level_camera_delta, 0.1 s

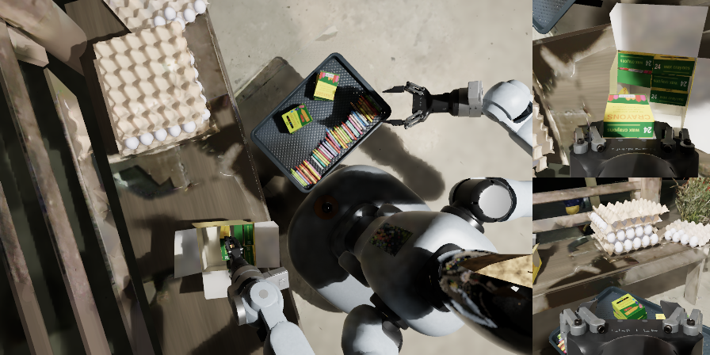R 335 1012 254, -88 47 6, 10 6 99, 85. L -110 1032 -150, -34 91 26, 9 30 -95, 67. Camera 1242, 0 100 5, 100 0 0

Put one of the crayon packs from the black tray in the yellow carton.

R549490535502511491501 L500499501500500500484
